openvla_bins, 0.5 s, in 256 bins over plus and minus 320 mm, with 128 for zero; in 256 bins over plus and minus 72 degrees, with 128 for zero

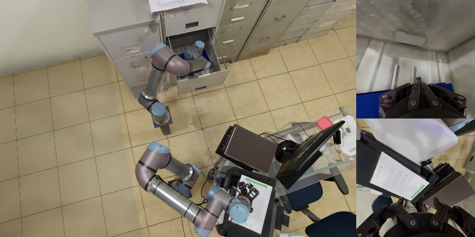R 397 430 1052, 46 7 88, -25 -95 21, 88. L 131 -412 1713, -14 59 79, -93 20 -31, 0. Camera 2306, 0 -24 -97

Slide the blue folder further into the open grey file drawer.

128 128 128 128 128 128 255 124 117 126 137 127 132 0
